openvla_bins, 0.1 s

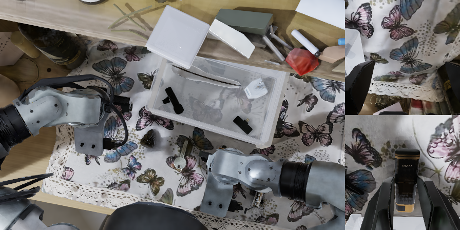R 96 112 803, 0 18 98, -96 -28 5, 23. L -132 -27 759, 3 -10 99, -99 -15 2, 81. Camera 832, 0 -15 -99

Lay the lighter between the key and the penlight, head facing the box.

128 128 129 128 128 128 0 128 128 128 128 128 128 255
